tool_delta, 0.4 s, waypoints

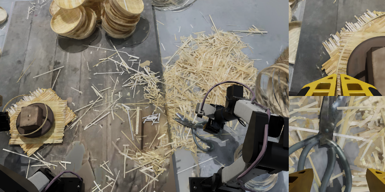R 271 911 307, -33 93 13, 29 -3 96, 61. L -557 770 281, -24 76 60, 97 19 15, 2. Camera 984, -1 90 43, 100 1 0

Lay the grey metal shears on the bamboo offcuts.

R487500544500499502501 L487499521500499500498
